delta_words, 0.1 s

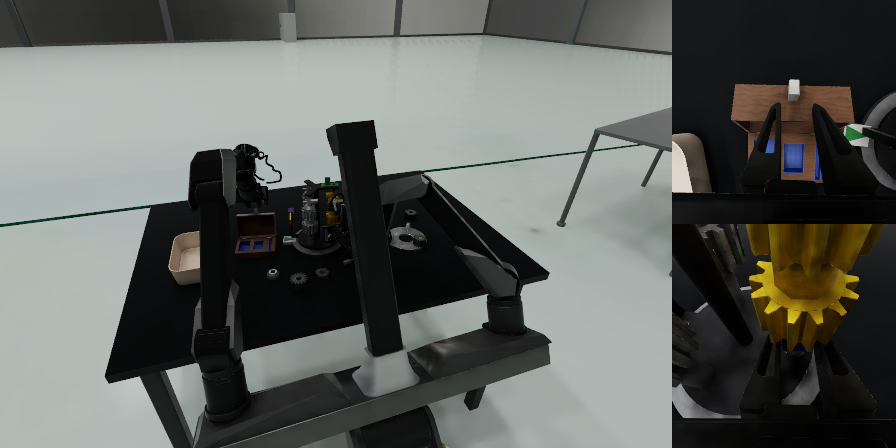R -8 624 975, -27 36 89, 96 3 28, 22. L -267 552 1003, -6 82 57, 99 0 11, 24. Camera 680, 0 53 85, 100 0 0

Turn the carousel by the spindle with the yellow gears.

R up 1 near 9 ccw 3 close 6 L right 0 open 1
